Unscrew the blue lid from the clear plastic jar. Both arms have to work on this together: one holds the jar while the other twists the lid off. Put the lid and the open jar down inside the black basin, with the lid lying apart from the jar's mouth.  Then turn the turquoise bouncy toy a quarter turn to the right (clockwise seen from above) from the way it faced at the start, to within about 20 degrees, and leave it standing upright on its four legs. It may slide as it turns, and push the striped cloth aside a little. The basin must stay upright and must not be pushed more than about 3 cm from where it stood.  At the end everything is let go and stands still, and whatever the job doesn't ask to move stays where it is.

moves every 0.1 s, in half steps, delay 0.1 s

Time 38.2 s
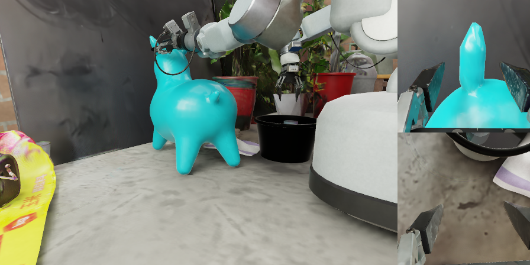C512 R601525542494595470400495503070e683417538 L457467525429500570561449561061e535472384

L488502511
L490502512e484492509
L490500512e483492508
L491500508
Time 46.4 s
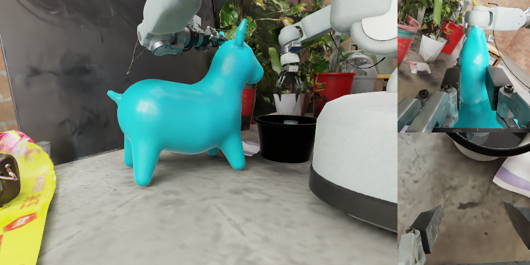C512 R601525542494595470400495503070e683417538 L525467499573498569559450436022e505446367

L494510497e492488497
L496508496
L496508496
L495508494
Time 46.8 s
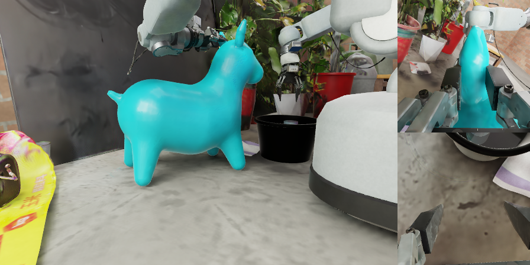C512 R601525542494595470400495503070e683417538 L525467500573498569559450436022e504445367

L495508494
L496508496
L496508496496500501539
L495508494496500501539
L496506496499500501533
L500500500500500500514
hold
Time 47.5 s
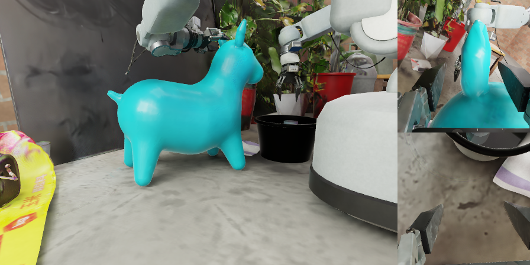C512 R601525542494595470400495503070e683417538 L524468499573500569559450437059e504444367

hold
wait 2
L487476507
L474452513
L464436517
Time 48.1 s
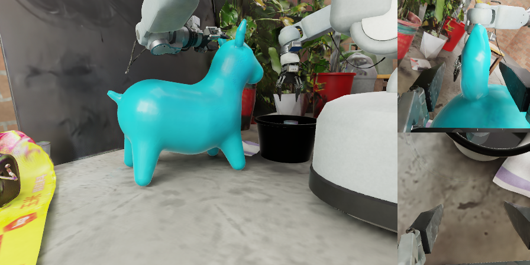C512 R601525542494595470400495503070e683417538 L523466500573500569559449438060e503444367

L463436516
L464438517
L463438516
L476460509
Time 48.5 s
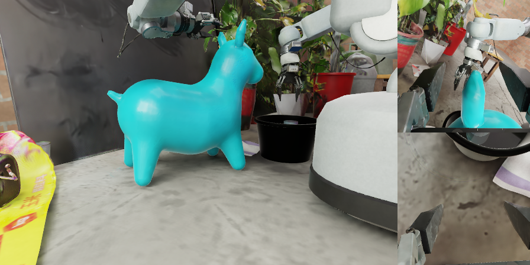C512 R601525542494595470400495503070e683417538 L517455503573500568559449437060e500441370

L489484502
L496500498
L496500498
hold
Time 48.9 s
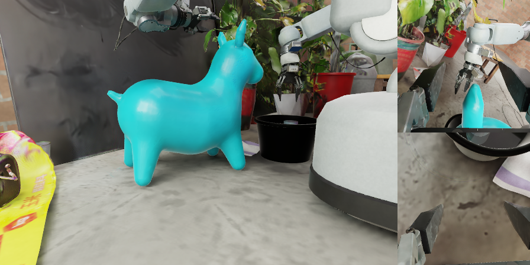C512 R601525542494595470400495503070e683417538 L515451504573500569559449437060e499440371

hold
hold
hold
hold
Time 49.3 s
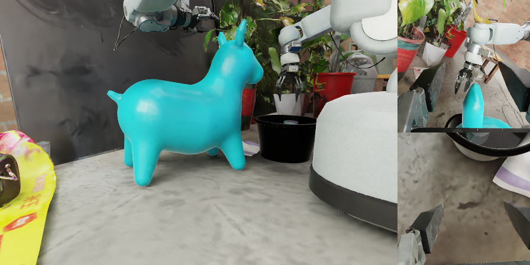C512 R601525542494595470400495503070e683417538 L515451504573500569559449437060e499439371

hold
hold
hold
hold
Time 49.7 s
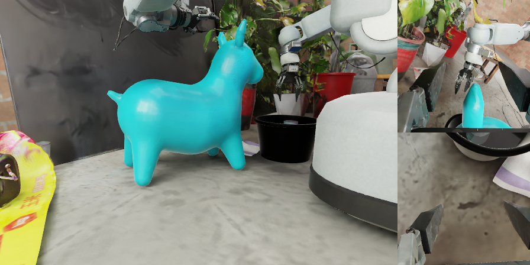C512 R601525542494595470400495503070e683417538 L515451504573500569559449437060e499439371

hold
hold
hold
hold
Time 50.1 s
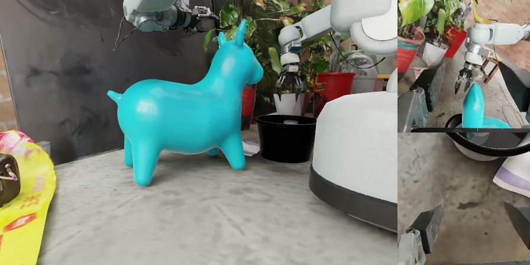C512 R601525542494595470400495503070e683417538 L515451504573500569559449437060e499439371

done
